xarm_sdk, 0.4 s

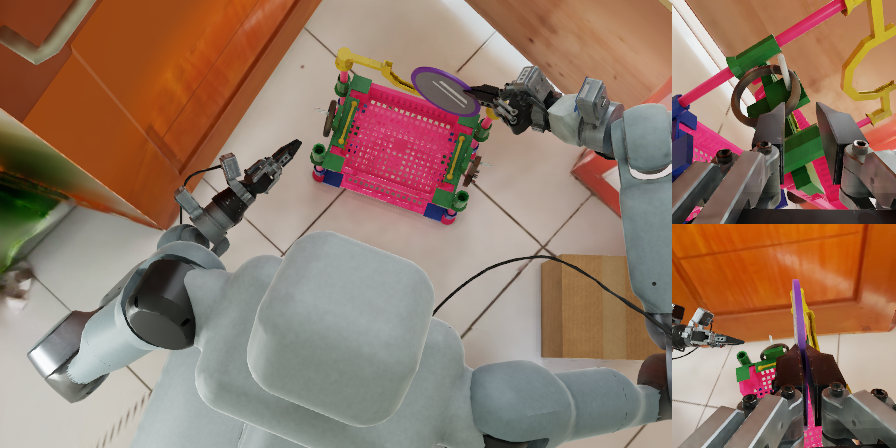R 473 -48 496, 9 86 -50, 98 -15 -10, 5. L 348 217 226, 90 -42 6, -25 -42 87, 20. Camera 1 -3 1792, 15 6 -99, 37 -93 0
right.set_servo_cartesian([473.0, -48.1, 495.8, -169.0, -59.4, 71.6])
right.set_gripper_position(38)
left.set_servo_cartesian([348.2, 217.1, 226.1, 86.2, -29.2, 66.7])
left.set_gripper_position(172)

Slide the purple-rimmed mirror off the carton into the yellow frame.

right.set_servo_cartesian([499.5, -7.2, 518.4, -178.7, -53.2, 88.5])
right.set_gripper_position(0)
left.set_servo_cartesian([348.2, 217.1, 226.1, 86.2, -29.2, 66.8])
left.set_gripper_position(177)
